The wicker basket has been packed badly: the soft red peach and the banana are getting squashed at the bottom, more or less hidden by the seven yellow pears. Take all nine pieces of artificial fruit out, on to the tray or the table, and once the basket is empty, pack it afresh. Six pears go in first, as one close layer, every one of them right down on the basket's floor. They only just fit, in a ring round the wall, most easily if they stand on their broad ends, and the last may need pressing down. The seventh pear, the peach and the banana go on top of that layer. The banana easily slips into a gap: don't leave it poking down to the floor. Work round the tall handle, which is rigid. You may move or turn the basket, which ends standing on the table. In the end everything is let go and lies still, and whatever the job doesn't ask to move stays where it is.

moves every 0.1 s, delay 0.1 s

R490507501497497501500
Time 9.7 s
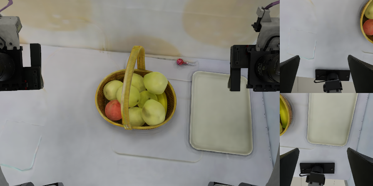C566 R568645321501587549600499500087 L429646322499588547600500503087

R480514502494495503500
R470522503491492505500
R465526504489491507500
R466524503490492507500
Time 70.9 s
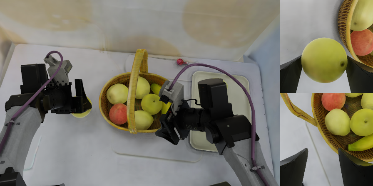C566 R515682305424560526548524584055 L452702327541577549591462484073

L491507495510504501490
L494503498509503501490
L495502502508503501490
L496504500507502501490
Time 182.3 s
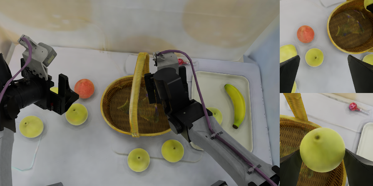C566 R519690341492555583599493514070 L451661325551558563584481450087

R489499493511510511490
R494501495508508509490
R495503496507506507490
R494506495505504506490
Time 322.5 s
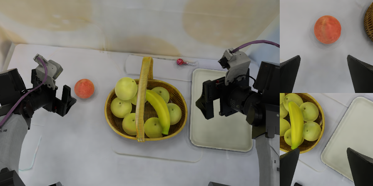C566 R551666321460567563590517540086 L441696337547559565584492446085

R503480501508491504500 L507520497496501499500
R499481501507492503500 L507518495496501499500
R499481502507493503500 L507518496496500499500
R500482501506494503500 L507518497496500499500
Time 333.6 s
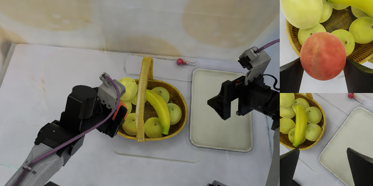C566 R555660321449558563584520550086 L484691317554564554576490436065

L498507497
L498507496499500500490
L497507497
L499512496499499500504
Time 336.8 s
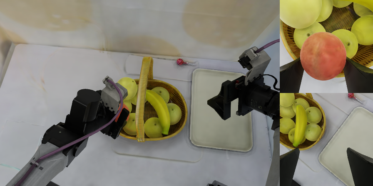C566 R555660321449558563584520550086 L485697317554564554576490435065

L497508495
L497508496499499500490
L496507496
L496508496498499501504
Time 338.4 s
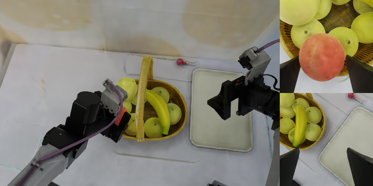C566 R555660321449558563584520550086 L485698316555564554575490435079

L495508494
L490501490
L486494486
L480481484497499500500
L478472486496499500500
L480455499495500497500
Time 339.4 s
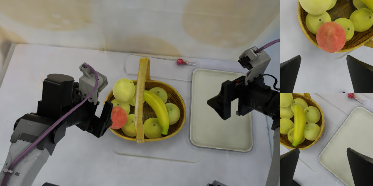C566 R555660321449558563584520550086 L471678314552571547580479444087

L473455514510496492500
L473464511511496495500
L476469509511497496500
L482475506510499497500
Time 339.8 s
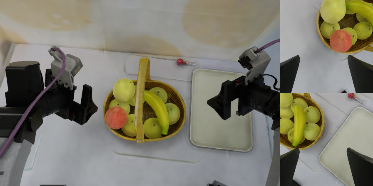C566 R555660321449558563584520550086 L461666320550564558584478451087

L486479503509499498500
L494485500507501499500
L498489498505502499500
L501490497504502499500
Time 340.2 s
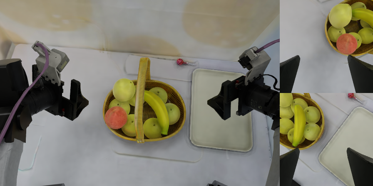C566 R555660321449558563584520550086 L457663321550561562585480451087

L501491497504502499500
L501492497504501499500
L501492497503501499500
L500492497503501499500
L500493497503501499500
L500493497503501499500
L500493497503501499500
L501493497503501499500
L500493497503501499500
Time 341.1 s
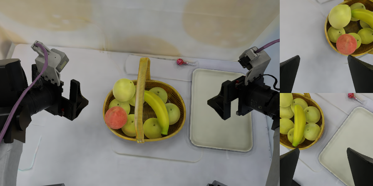C566 R555660321449558563584520550086 L457662321550560562585480451087

L501494497503501499500
L500495498
L501496498
L500496498
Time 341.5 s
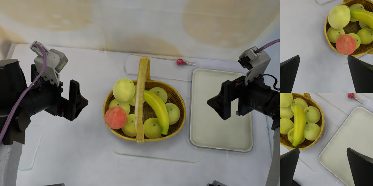C566 R555660321449558563584520550086 L457662321550560563585480451087

L500496498
L500496498
L501496498
L501496498
L501496498
L501496498
L501496498
L500497499
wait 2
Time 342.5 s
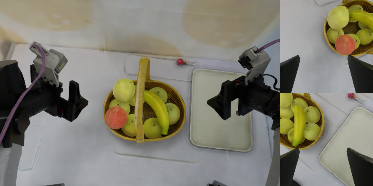C566 R555660321449558563584520550086 L457661320551558563584481450087

hold
hold
hold
hold
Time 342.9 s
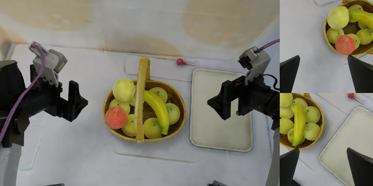C566 R555660321449558563584520550086 L457661321551558563584481450087

hold
hold
hold
hold
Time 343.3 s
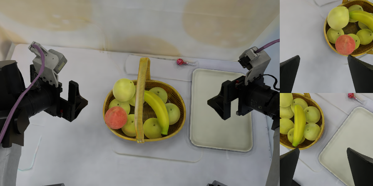C566 R555660321449558563584520550086 L457661321551558563584481450087

hold
hold
hold
hold
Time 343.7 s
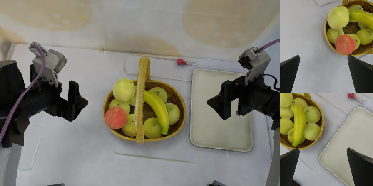C566 R555660321449558563584520550086 L457661321551558563584481450087

done
